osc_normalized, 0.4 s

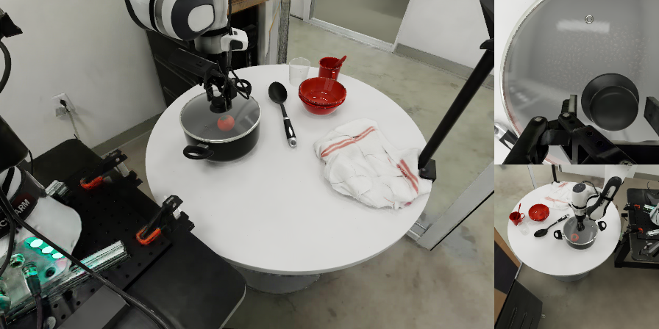R 529 66 153, 0 0 -100, 4 100 0, 70. Camera 66 -430 648, 49 43 -76, 62 -78 -4

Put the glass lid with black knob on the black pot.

[-0.004, -0.003, 0.172, 0.000, 0.000, 0.000, -0.57]
